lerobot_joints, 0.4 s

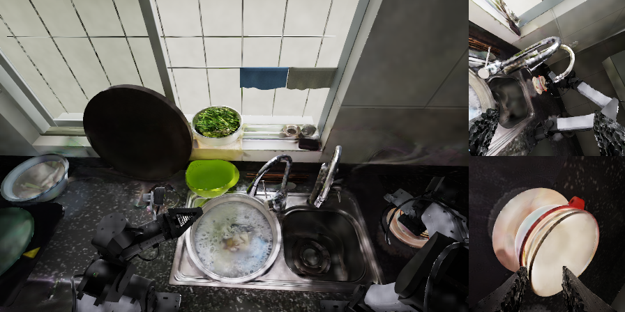R joints -38 80 52 -31 8 -74, 257 -540 123, 31 -43 -85, 46 -71 53, 36. L joints -13 19 25 -8 46 -61, 166 145 297, 52 -86 -3, -39 -26 88, 94. Camera -110 24 832, 67 4 -74, 4 -100 -2
{"right_j1.pos": -37.7, "right_j2.pos": 80.4, "right_j3.pos": 52.2, "right_j4.pos": -30.6, "right_j5.pos": 8.2, "right_j6.pos": -73.8, "right_grip.pos": 38, "left_j1.pos": -12.6, "left_j2.pos": 18.7, "left_j3.pos": 25.2, "left_j4.pos": -8.4, "left_j5.pos": 45.7, "left_j6.pos": -61.1, "left_grip.pos": 100}

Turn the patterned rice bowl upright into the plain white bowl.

{"right_j1.pos": -37.4, "right_j2.pos": 75.2, "right_j3.pos": 60.4, "right_j4.pos": -44.0, "right_j5.pos": 9.6, "right_j6.pos": -73.2, "right_grip.pos": 63, "left_j1.pos": -12.6, "left_j2.pos": 18.7, "left_j3.pos": 25.2, "left_j4.pos": -8.4, "left_j5.pos": 45.7, "left_j6.pos": -61.1, "left_grip.pos": 100}
